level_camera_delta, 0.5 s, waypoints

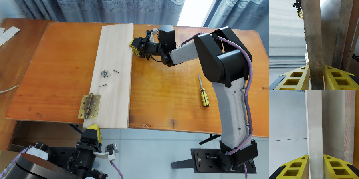R -15 558 524, -89 26 37, 27 96 -1, 19. L -144 574 136, 17 15 97, 6 99 -16, 20. Camera 620, 0 89 46, 100 0 0

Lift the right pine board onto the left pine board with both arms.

R502512502500501489496 L506508500501503499480
